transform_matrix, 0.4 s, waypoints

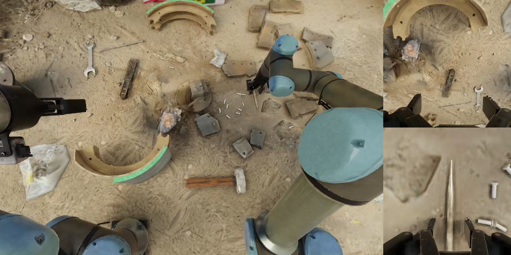R 627 -271 22, 1 -1 -100, -6 100 -1, 44. L 376 356 421, 46 -1 -89, 0 100 -1, 88. Camera 182 69 817, 31 -2 -95, -3 -100 1
right matrix: -0.998 -0.065 0.007 0.627 -0.065 0.998 -0.006 -0.271 -0.006 -0.006 -1.000 0.022; gripper: 0.044
left matrix: -0.890 0.002 0.456 0.376 -0.001 1.000 -0.008 0.356 -0.456 -0.008 -0.890 0.421; gripper: 0.088

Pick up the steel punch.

right matrix: -0.997 -0.074 -0.004 0.626 -0.074 0.997 -0.005 -0.271 0.004 -0.005 -1.000 0.015; gripper: 0.004
